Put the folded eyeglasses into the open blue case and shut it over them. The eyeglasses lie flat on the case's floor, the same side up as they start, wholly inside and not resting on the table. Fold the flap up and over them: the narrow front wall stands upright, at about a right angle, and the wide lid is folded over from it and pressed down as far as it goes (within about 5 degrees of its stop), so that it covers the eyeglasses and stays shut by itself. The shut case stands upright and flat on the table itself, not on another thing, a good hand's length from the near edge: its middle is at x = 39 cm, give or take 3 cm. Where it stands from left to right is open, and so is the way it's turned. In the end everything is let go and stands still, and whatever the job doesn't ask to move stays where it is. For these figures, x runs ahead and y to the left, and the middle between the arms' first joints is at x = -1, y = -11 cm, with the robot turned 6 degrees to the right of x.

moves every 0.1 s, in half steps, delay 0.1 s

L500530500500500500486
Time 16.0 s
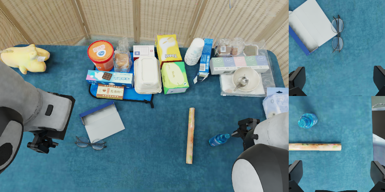C568 R567637264497600496488495401085e556549149 L443636278500600500488500401085e430550160

L500560498500500500486
L497590496500500500487
L497582494
L497592494496500501486
L497594496498500500486
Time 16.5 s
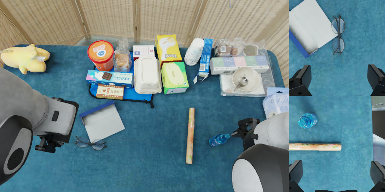C568 R567637264497600496488495401085e556549149 L443646277500600501487501401070e430549162

L496604501498500500487
L496584499
L495588497496500501486
L493592497496500501486
L494602499498500500487
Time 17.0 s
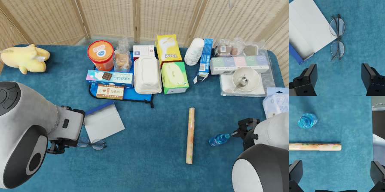C568 R567637264497600496488495401085e556549149 L444659277500600501487501401043e431547169

L493584497
L493590495496500501488
L493590497496500501488
L493594497498500500489
L493582495
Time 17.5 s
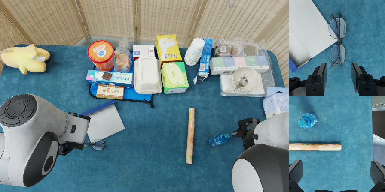C568 R567637264497600496488495401085e556549149 L443674277501600502488502401031e432544180

L493574495496500501495
L493564495496500501495
L493556497496500501495
L493552497
L493546497
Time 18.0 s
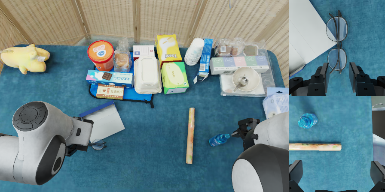C568 R567637264497600496488495401085e556549149 L443683277500600501488501401026e434542191

L493542497
L495538497
L495536497
L495536497
L495532495
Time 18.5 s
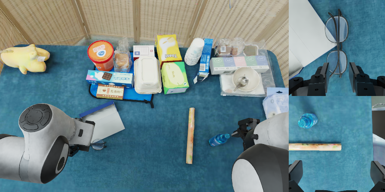C568 R567637264497600496488495401085e556549149 L443688277500600500488500401026e435542197

L495526495
L495520495
L495516497
L495514497
L495512497
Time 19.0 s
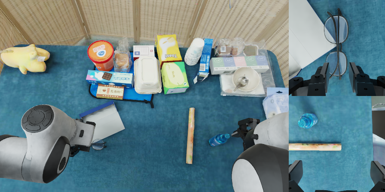C568 R567637264497600496488495401085e556549149 L443690277500600500488500401026e435542200

L497510496
L498506498
hold
hold
hold
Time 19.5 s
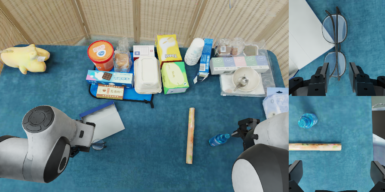C568 R567637264497600496488495401085e556549149 L442691276500600499488499401026e435542203

hold
L500520502
L501538504
L500548502
L500556500
L500554498
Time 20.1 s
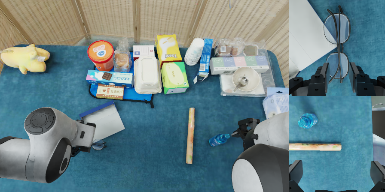C568 R567637264497600496488495401085e556549149 L442696277500600501488501401026e436543208

L500546502
L503536504
L503528507
L504522509
L504520511
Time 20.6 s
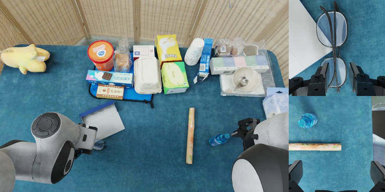C568 R567637264497600496488495401085e556549149 L442702276500600500487500401026e437545217

L504522511
L504520509
L506516509
L506510509
L506506509
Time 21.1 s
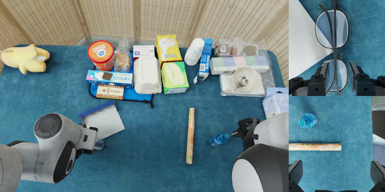C568 R567637264497600496488495401085e556549149 L442705276500600500487500401026e437546221

L506502509
L506502509
L507502507
L507502505
L508502501
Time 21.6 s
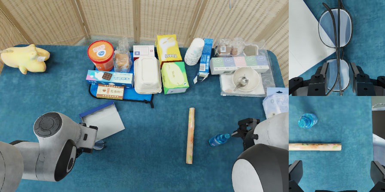C568 R567637264497600496488495401085e556549149 L442705277500600500488500401026e438546222

L506502499
L504500497
hold
hold
hold
L500498498500500500474
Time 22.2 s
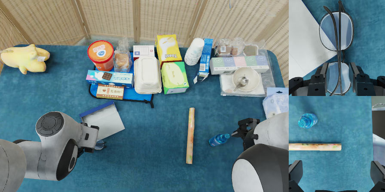C568 R567637264497600496488495401085e556549149 L442706277500600499488500401026e438546223

L500498498500500500474
L500498498500500500475
L500498498500500500491
L500498498500500500494
L500498498500500500494
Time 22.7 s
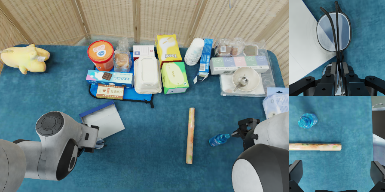C568 R567637264497600496488495401085e556549149 L443705277500600500488500401006e438546222

L500498498500500500494
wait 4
L500470498
L500440498
L508422511500490500494
L517410525502478502500
L528426542504466501500
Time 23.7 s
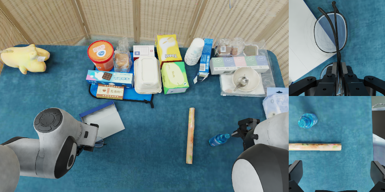C568 R567637264497600496488495401085e556549149 L443699278501600498491498400004e437545217

L536448550505458503500
L539472554503454504496
L539490554500452502496
L526500540498466502496
L521508539498468502496
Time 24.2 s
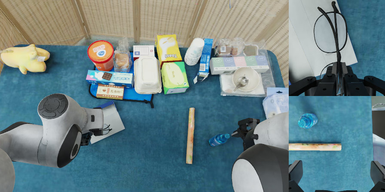C568 R567637264497600496488495401085e556549149 L451692287501600501517501401004e438543212

L519510537498470502496
L519510537498470502496
L516508530498478502496
L513506526498480502496
L511504524498482502496
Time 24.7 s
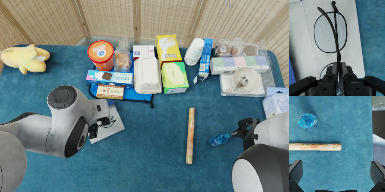C568 R567637264497600496488495401085e556549149 L454693292501600500532500405004e439545217

L510504522499482504496
L510502522499482504496
L510504522499484504496
L508504523499484504496
L506504521499486504496
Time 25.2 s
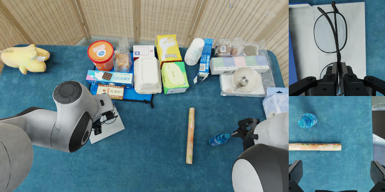C568 R567637264497600496488495401085e556549149 L457693295502600500541499409004e440545220

L501504516499490504496
L498502511499494504496
L495502507
L495500505
L495500505
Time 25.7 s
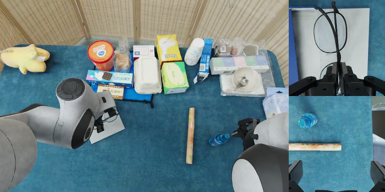C568 R567637264497600496488495401085e556549149 L458694297501600500544499410004e440546222

L495500505
L495500505
L494502503
L494502503
L496502501
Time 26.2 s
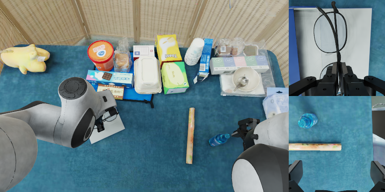C568 R567637264497600496488495401085e556549149 L458694297500600499545500411004e440546222

hold
hold
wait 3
L490512510502504500496
L479524518
L479526518
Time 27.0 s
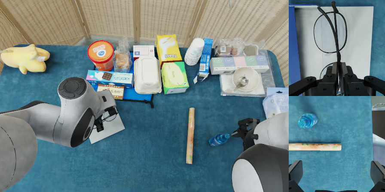C568 R567637264497600496488495401085e556549149 L456694298499600499545500411004e440547223

L478532522502508498496
L480532524502508498496
L480530524502508498496
L480526522502508498496
L485518517502506498496
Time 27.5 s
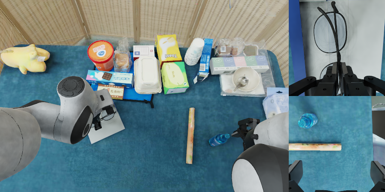C568 R567637264497600496488495401085e556549149 L453699300499600498543499410004e441549229

L487514517504506497496
L489514516504506497496
L489514516504506497496
L489518516
L491516516
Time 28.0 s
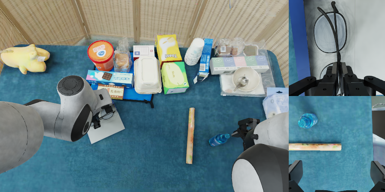C568 R567637264497600496488495401085e556549149 L452702302499600498543499410003e441550232

L492512514
L494506511
L494502509
L493500507
L495500505
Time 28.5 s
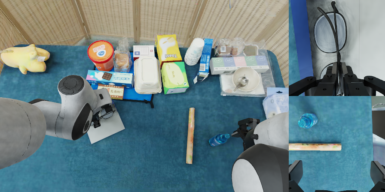C568 R567637264497600496488495401085e556549149 L451703303499600499541499409003e441551234

hold
hold
L506502497
L507500497
L506500497
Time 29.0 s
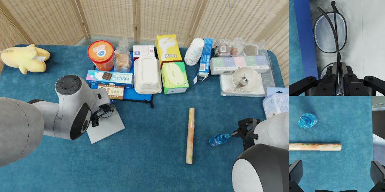C568 R567637264497600496488495401085e556549149 L451703304500600500540500409003e440551234

L504500497
hold
hold
hold
hold
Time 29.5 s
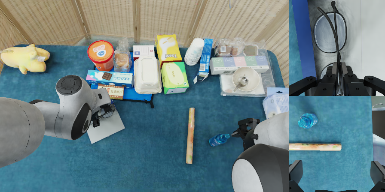C568 R567637264497600496488495401085e557549149 L451703304500600500541500409003e440551234

R478518510502494512490 L500500498500500500514
R453534521502490524490 L500500500500500500509
R444542525503488528490 L500500500500500500509
R434556529502484532489 L500484500
R431564531501482536490 L500470500
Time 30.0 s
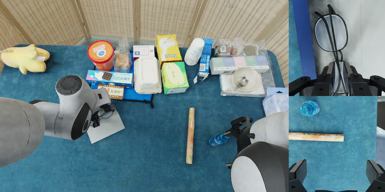C568 R561640266487599498493497400075e559548152 L451703304500600500541500409013e440551234

R436560530500484533490 L500464500
R434562531498484535489 L503452507500498502506
R431562533498484535490 L504442511498498502506
R438556530500486533490 L504442511498498500505
R437558532498484533489 L504454522498496500508
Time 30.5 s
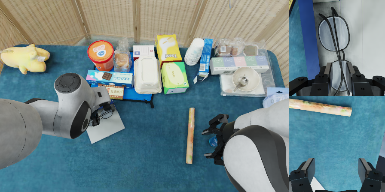C568 R548650271466594497503498400055e564545163 L451699306500600500541500409018e440550232

R433560535498484535489 L501468528498494500508
R441552533498486531490 L499480529498494502508
R438554540496484531489 L496488533496494503508
R435556543496484533490 L493496538496492503508
R441552542495486529490 L492500536496492503507
